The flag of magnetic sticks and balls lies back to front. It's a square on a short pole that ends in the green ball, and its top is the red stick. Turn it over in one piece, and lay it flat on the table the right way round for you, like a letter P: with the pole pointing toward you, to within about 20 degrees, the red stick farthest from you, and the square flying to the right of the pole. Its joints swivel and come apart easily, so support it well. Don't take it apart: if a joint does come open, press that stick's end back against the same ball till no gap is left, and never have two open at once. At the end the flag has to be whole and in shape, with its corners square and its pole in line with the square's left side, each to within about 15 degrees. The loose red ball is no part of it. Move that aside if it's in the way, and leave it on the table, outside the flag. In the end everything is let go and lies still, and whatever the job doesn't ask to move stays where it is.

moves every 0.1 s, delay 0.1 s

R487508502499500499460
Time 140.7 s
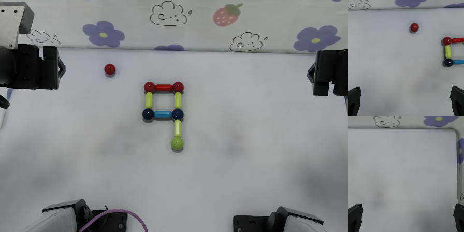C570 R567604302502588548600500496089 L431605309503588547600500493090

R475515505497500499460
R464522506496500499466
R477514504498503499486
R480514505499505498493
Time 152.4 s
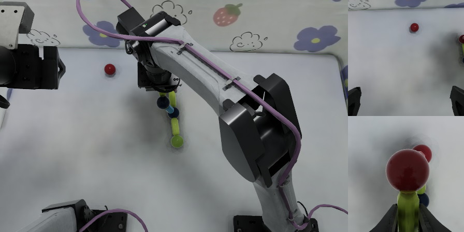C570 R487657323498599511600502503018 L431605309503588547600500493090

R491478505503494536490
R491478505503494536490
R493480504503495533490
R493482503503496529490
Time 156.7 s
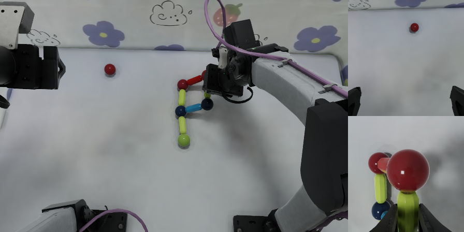C570 R517666326464591521592538496018 L431605309503588547600500493090

R511533491494501487490
R508530490494500488490
R506529489494500489490
R505530489493500489490
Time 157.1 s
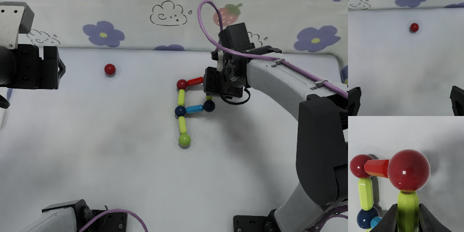C570 R518669326470593521595532496018 L431605309503588547600500493090

R505530488493500489490
R506529488493500490490
R506527489494500490490
R506525490494501491490
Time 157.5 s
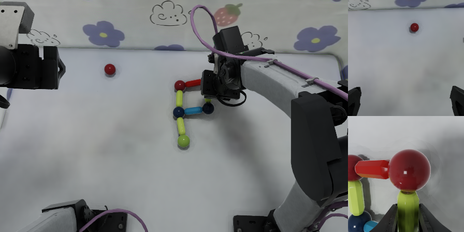C570 R518672325474594519596528497018 L431605309503588547600500493090

R506523490494501492490
R507522490494501493490
R507521490494501493490
R507521490494501493490
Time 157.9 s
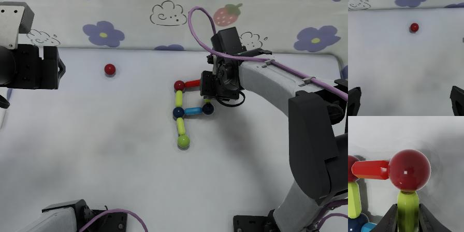C570 R518673325475595519597526497018 L431605309503588547600500493090

R507521490494501493490
R506518490494501494490
R504510492496501496490
R503504494497501498490
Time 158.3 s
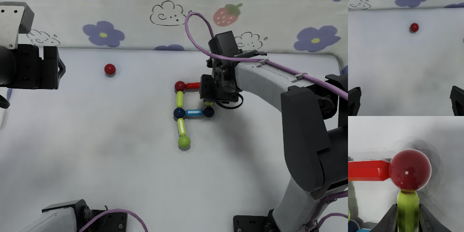C570 R519677324479596516598522496018 L431605309503588547600500493090

R502503494
R502503494
R501503495
R501503496
R501503496
R501502496
R501503496
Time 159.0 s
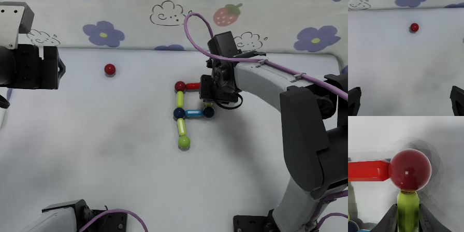C570 R519678324480597516598521495018 L431605309503588547600500493090

R501502497
R501501498
hold
hold
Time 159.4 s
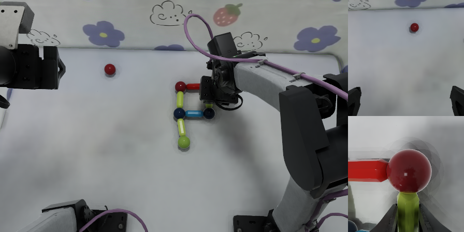C570 R519678323480597515598521495018 L431605309503588547600500493090

hold
R500500500500500500519
R500500500500500500519
R500499501501500500514
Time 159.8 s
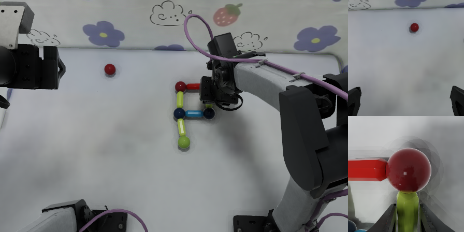C570 R519679322481597513598520494028 L431605309503588547600500493090

R498496506503500501500
R497494509504500501500
R497494509504500501500
R497477509504500501500
R497461509504500501500
R490441506501500497500
